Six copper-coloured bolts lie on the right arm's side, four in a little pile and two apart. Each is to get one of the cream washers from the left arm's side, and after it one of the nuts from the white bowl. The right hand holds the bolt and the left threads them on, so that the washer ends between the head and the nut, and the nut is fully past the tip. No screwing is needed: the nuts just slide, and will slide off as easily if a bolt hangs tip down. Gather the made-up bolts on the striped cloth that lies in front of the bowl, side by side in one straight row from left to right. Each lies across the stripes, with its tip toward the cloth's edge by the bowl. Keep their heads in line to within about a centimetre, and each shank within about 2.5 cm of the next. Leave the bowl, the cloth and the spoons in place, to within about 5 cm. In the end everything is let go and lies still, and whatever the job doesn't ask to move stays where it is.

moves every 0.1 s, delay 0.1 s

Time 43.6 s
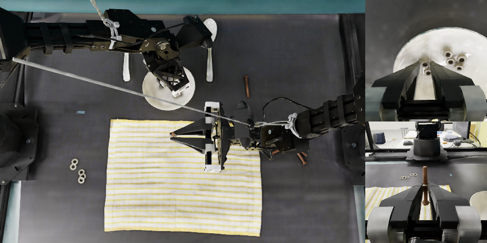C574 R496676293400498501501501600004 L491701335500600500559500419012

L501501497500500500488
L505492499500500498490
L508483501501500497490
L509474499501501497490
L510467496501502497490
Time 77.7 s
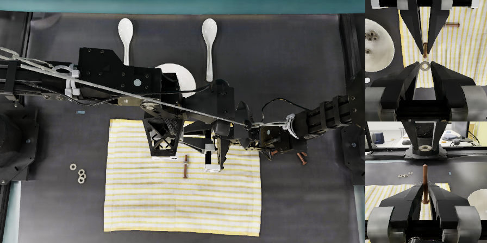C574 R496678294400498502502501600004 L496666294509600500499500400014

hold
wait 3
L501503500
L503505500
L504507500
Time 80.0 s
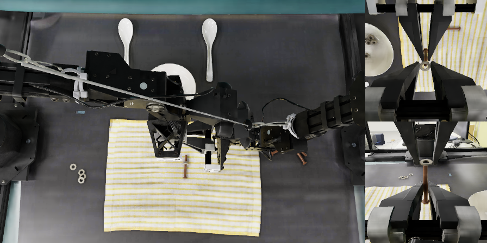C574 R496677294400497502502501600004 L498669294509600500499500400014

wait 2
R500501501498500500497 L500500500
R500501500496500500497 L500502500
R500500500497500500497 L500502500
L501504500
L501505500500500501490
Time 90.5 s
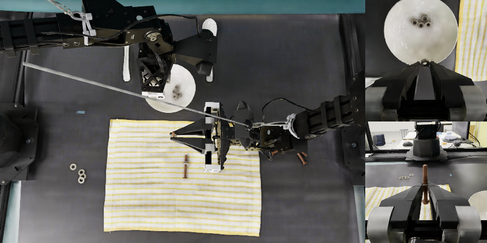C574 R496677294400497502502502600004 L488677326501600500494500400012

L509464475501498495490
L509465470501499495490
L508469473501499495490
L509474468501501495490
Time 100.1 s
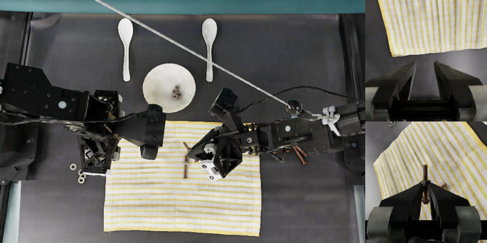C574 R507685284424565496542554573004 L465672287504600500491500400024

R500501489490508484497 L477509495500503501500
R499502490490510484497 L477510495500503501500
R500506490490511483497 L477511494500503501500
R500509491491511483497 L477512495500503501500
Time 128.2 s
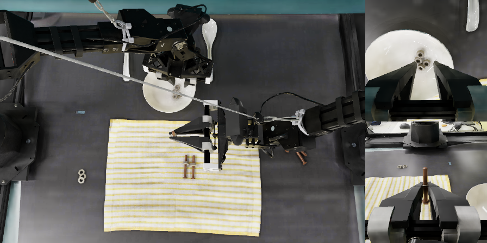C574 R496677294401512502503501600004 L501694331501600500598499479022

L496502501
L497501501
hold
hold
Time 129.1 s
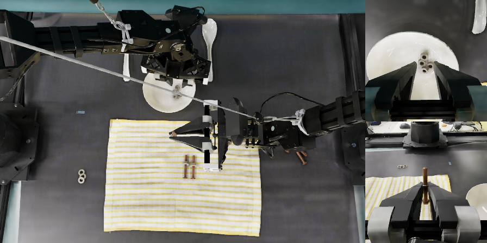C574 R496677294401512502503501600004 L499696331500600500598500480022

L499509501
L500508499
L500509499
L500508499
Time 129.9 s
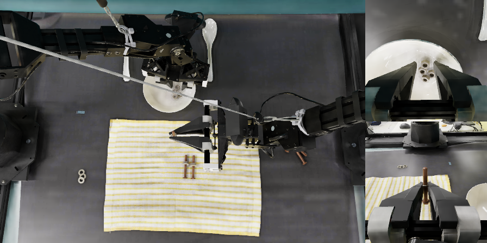C574 R496677294401512502503501600004 L499701332500600500598500480022

L498504499
L499503499
L499504499
L498505499
L498504499
L499504499
L498504499
L498504499
L499504499
L498504499
L498504499
L499504499
L499504499
L498504499
L498504499
L499505499
L499506499
L498507499
L498507499
L498506499
L498506499
L498506499
L498506499
L498506499
L498506499
L498506499
L498506499
L498506499
L498506499
L498505499
L498506499
L497507499
L498506499499500501478
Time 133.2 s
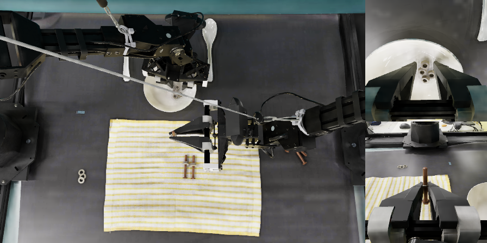C574 R496677294401512502503501600004 L499701332501600500598499480022

L498506499499500501478
L497506499499500502488
L496506499499501502489
L497505499499500501489
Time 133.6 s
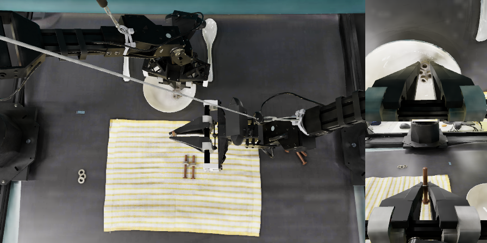C574 R496677294401512502503501600004 L500701332502600500598498480012

L503492501500500500490
L509479503500500498490
L509471502
L510466499501501497490
L508461495501507497490
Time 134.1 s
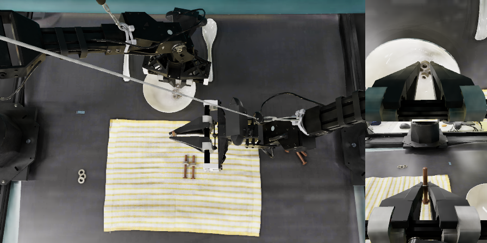C574 R496677294401512502503501600004 L500698332499600499598501481012

L508455494502513496490
L508454493502518495490
L506456493501520495490
L505457491501520496490
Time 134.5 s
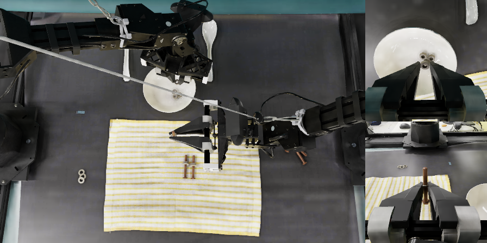C574 R496677294401512502503501600004 L499689331499600499594501466012

L505456490501520496490
L506457486501521496490
L505457484501521495490
L505458481501521495490
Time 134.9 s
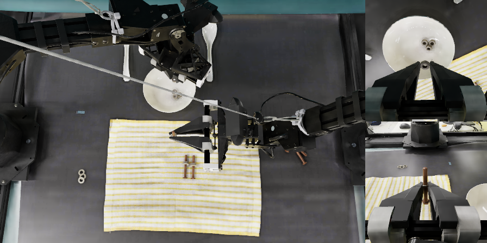C574 R496677294401512502503501600004 L498679328498600499581501442012

L506459479501522495490
L505463476501522495490
L505464474501522495490
L505467471501522495490
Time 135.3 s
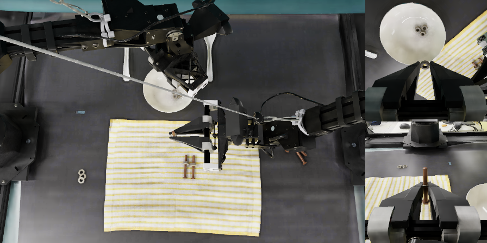C574 R496677294401512502503501600004 L497671321499600499564500423012

L504469470501522495490
L504472467501523494490
L503476467501523494490
L502482465501523495490
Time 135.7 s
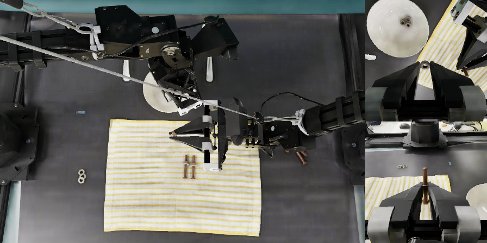C574 R496677294401512502503501600004 L497666313501600500544500410012

L500487466501522496490
L501489476500515496490
L502491479500513496490
L501493481500513497490
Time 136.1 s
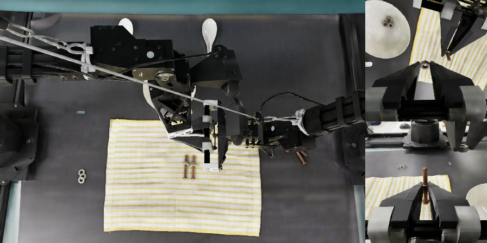C574 R496677294401512502503501600004 L497665303502600500521500402012

L501493480500513497490
L502492481500511496490
L501493485500509496490
L502493488500507496490
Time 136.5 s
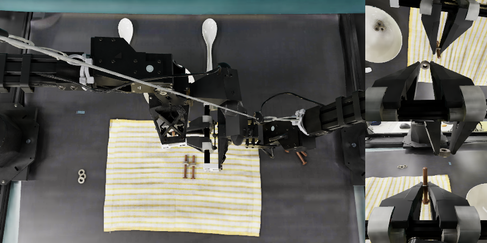C574 R496677294401512502503501600004 L496666299502600500510500401012

L501493488500507497490
L501494488500507497490
L502493488500507496490
L502493488499506496490
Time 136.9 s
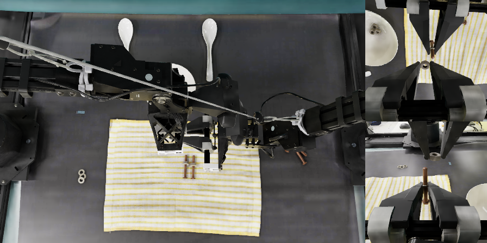C574 R496677294401512502503501600004 L496668296502600500504500400012

L502491491499504496490
L502490493499503497490
L502489495500502497490
L502489494499502497490
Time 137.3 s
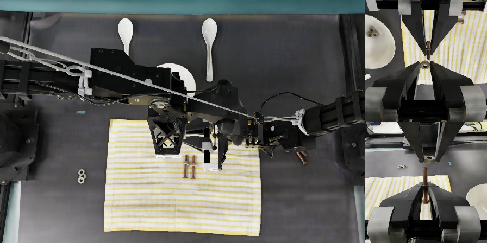C574 R496677294401512502503501600004 L496668295502600500501500400012

L502489494499502497490
L502489494499502497490
L502491495
L502494497
L503495499
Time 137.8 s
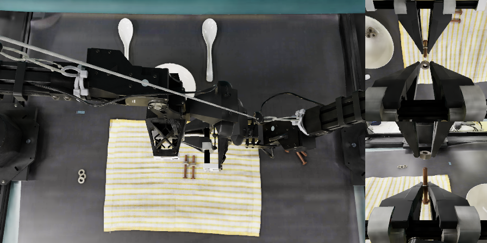C574 R496677294401512502503501600004 L496667294504600499499499400012

L502497500
L501498500
hold
hold
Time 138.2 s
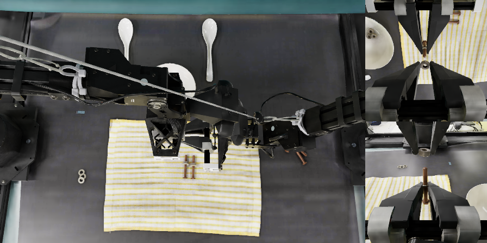C574 R496677294401512502503501600004 L496666294505600499499499400012

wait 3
L502503500
L503505500
L503509500
L503512500
L502513500500500502490
L501512500
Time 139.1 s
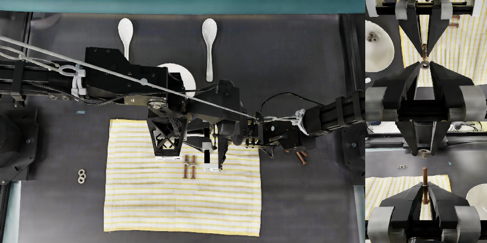C574 R496677294401512502503501600004 L498666294507600499499499400012

L500510500
L500509500
L500508500
L500508500
L499508500
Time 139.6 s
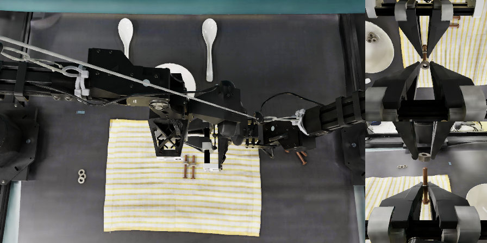C574 R496677294401512502503501600004 L498667294506600499499499400012

L499506500
L499504500
L500503500
L500502500
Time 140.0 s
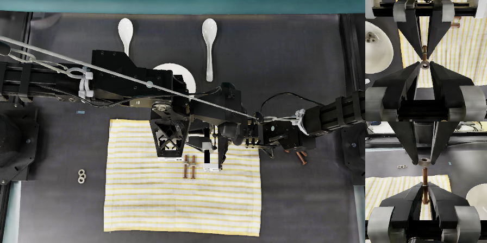C574 R496677294401512502503501600004 L498668294505600499499499400012

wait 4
L499502500
L498505500500500501490
L499507500500500502490
L499509500
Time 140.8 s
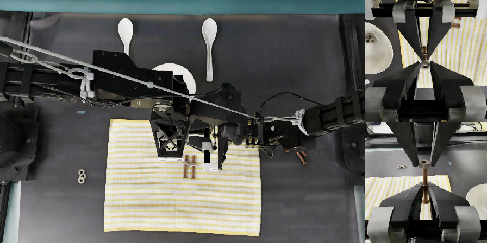C574 R496677294401512502503501600004 L498669294504600499499499400012

L499509500
L499509500501500503490
L499511500501500503490
L499507500
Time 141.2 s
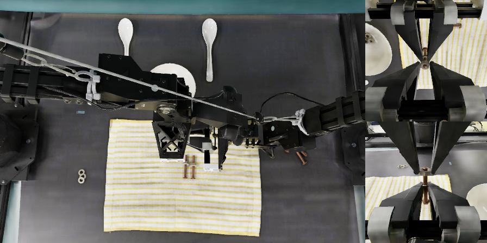C574 R496677294401513502502501600004 L498672293502600499499499400012

L500502501
hold
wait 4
L500500501500499500514
L499500501500499500514
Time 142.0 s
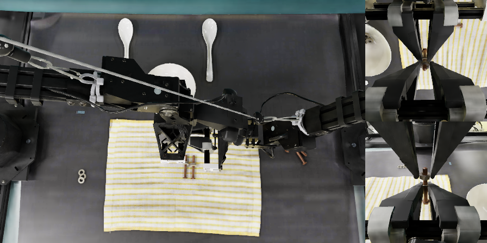C574 R496677294401513502502501600004 L498673293501600500498500400013

L500500501500499500511
hold
hold
hold
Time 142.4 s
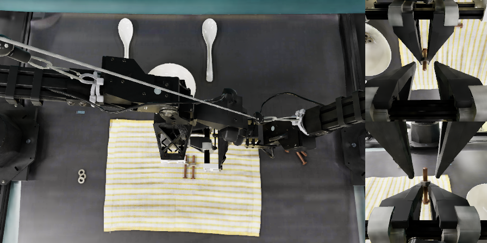C574 R496677294401513502502501600004 L498673293501600500499500400024

hold
L501485501500500499500
L503470500499500497500
L504470500499500497500
R505499495495499496497 L494478498500503497500
R511497488491498493497 L483484496500506498500
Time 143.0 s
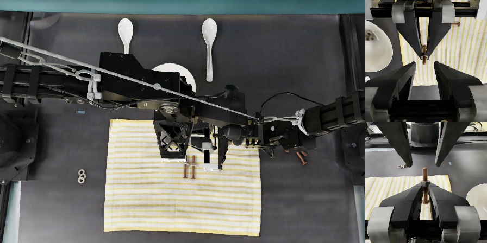C574 R496678294401514502503503600004 L498667293501600500499500400024

R514498489487500489497 L476491494500508499500
R513501491485501486497 L475496492500510500500
R512504492484502484497 L475500491500511500500
R512505493484503484497 L475501490500511500500
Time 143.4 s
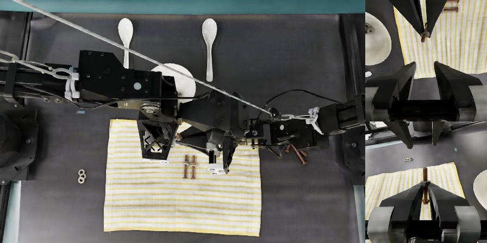C574 R499677292403526500505518598004 L491666292501600500490500400024

R512505492485504484497 L476500491500510499500
R511504491485504485497 L476502491500511499500
R510504490485505485497 L476503491500511499500
R508503490486505485497 L476504492500511500500
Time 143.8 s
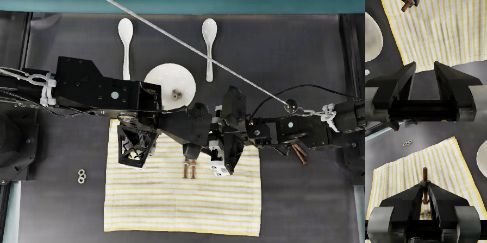C574 R504679290410544499516535592004 L482668290501600500478500402024

R507502489487505485497 L476505491500511500500
R506502488487506485497 L476505491500512499500
R505502489487507485497 L476506491500512499500
R505502488488507486497 L476507492500511500500
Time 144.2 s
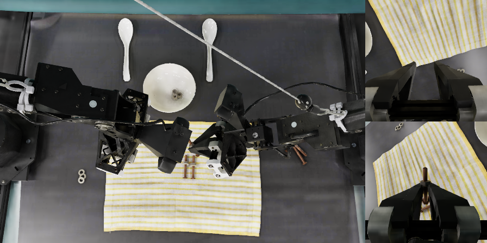C574 R508681287420560497532547582004 L474670288501600500466500406024

R505504489489507485497 L477508492500511500500
R504504489490507485497 L476509492500512500500
R503504488489509485497 L477509492500513500500
R503506489489510485497 L477510492500512500500
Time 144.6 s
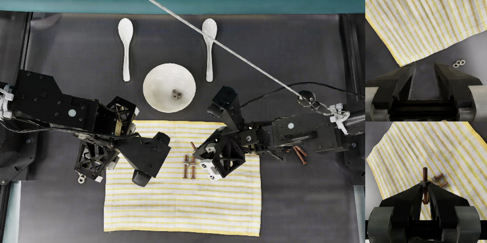C574 R510683283434575496553551568004 L466673285501600500452501412024

R502508489491510485497 L477510493500512500500
R503513490492510484497 L477511493500512501500
R503515491493511483497 L478512493500512501500
R502515492494511483497 L477513492500512501500
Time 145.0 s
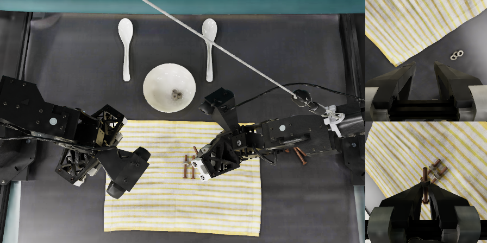C574 R512686281447585495571547552004 L458676283501600500441501419024

R502515493495512484497 L477514493500512501500
R502515494495512484497 L478514493500513501500
R502515495496513484497 L479516493500513501500
R501515495496514483497 L479517493500513501500
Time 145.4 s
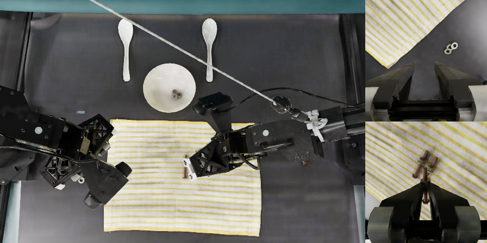C574 R513689279461592496585537538004 L452680281501600500431501428024

R501515495497514483497 L479517494500513501500
R501515496498514484497 L480518494500513501500
R502515496499515484497 L481520494500513501500
R502516497499515484497 L481521494500512501500
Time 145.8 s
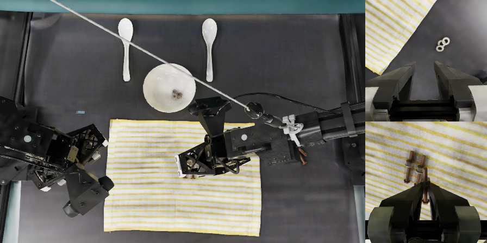C574 R513694278479598497596522518004 L446685280501600500421501439024

R501511497500509489497 L487515497500508501500
R501510498501507491497 L489514498500507501500
R500509498501507491497 L490515498500508502500
R501509498501507491497 L490516497500508502500
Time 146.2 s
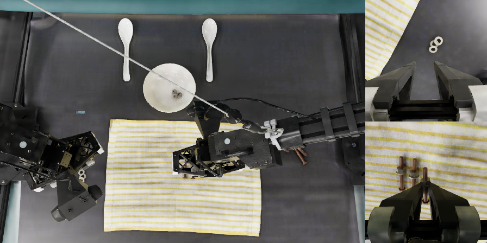C574 R514697278491600498600509504004 L442690279502600500415502447024

R501507498501504494497 L492513498500505502500
R501505498501502496497 L493512499500504502500
R501506498501502497497 L493513499500503502500
R500505498501502497497 L494513499501503502500
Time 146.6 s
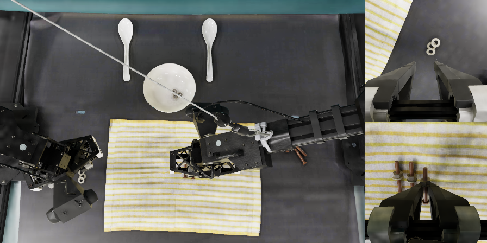C574 R514699278497600499600503498004 L441693278503600499412502452024

R501506499501502496497 L493513499501503503500
R500505498501501497497 L493513499500503503500
R501505499501501497497 L493512500500503503500
R501504499 L494509500500502502500
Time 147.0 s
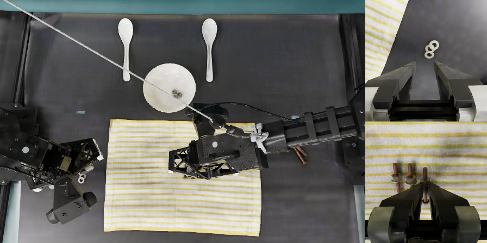C574 R514700278499600499600501495004 L441696278503600499411502454024

R501503499 L495507500
L495506500
R501502499 L494506500501501503500
R501502499 L494506500501501503500
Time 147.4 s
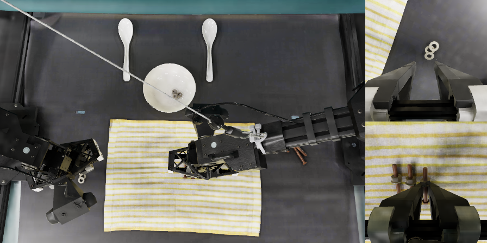C574 R514700278500600499600500495004 L441697278503600499411502455024

R501502499 L494505500500501503500
L496503500
L498502501
hold
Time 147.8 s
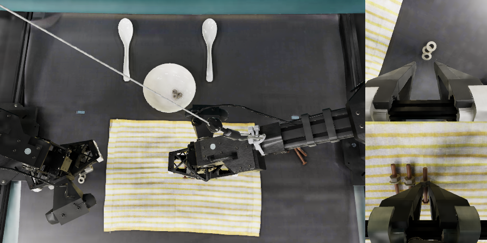C574 R514701278501600500600499495004 L440698278501600499410501456024

hold
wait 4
R499502500
R499505500
R499505500
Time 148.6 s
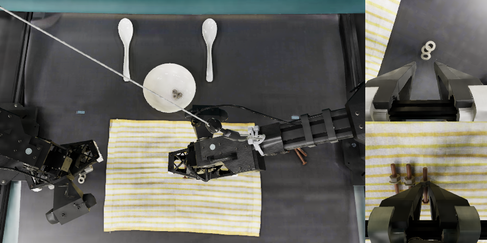C574 R514701278501600500600499495004 L439698278501600499410500456024

R499503500
R499500500499500501514
R500501500499500500507
hold
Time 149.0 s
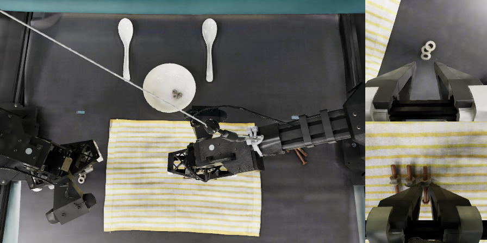C574 R514702277501600500600499495009 L439698278501600499410500456024

hold
hold
hold
hold
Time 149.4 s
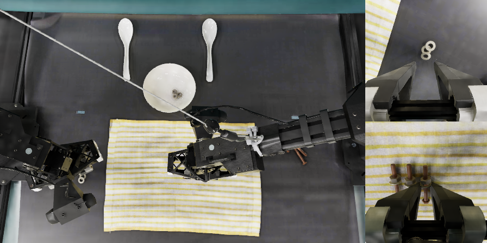C574 R514702277501600499600499495010 L439698278501600499410500456024

R500493502500500502500
R500485502500500503500
R499473504500501504500
R499461506500501504500
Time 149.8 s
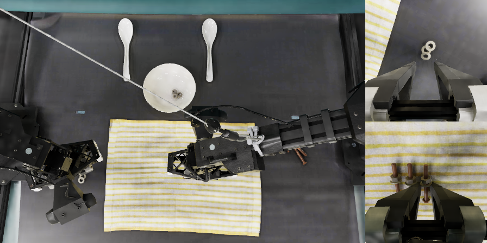C574 R513701277500600499600500495010 L439698278501600499410500456024

R513462509500497502508
R525467512501493501508
R529474512501492500505
R534481512501489500500
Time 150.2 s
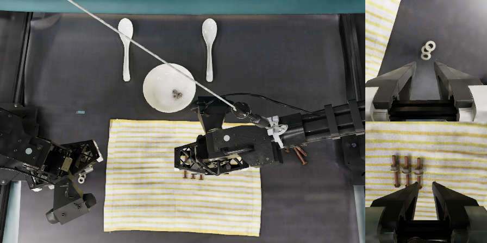C574 R519689279498600499600502502017 L439698278501600499410500456024

R538486512500486500500
R538488511500486500500
R539491511500487500500
R541494511501486500500
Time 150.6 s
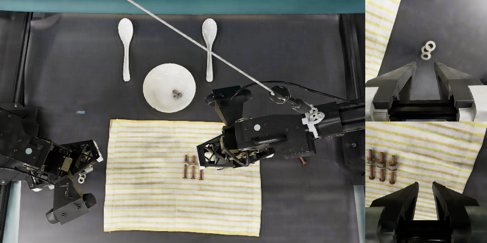C574 R530686282499600499598501519017 L439698278501600499410500456024

R540497511501486500500
R541499512500486500500
R542501512500486500500
R540501513500487500500
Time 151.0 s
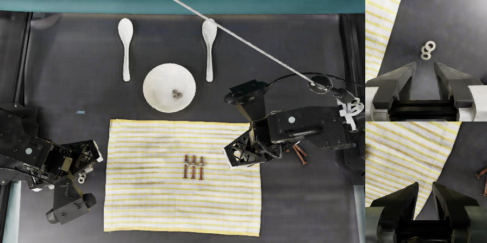C574 R546685286499600500592501540017 L439698278500600499410500456024

R541505512501487499500
R542507511501486499500
R541508512500486499500
R536510511500487499500
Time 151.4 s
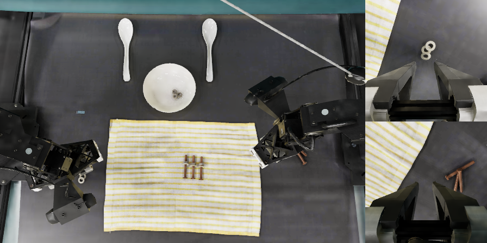C574 R558686289499600500584501555017 L439698278500600499410500456024

R531511509500489499500
R526511506500491499500
R521510505500492498500
R517509505500494498500
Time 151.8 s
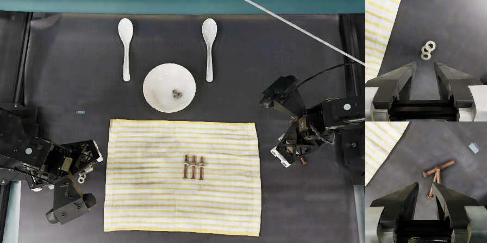C574 R568689292499600500574500568017 L439698278500600499410500456024

R512507504500497499500
R510508502500497499500
R509509502500496499500
R509510502500495498500
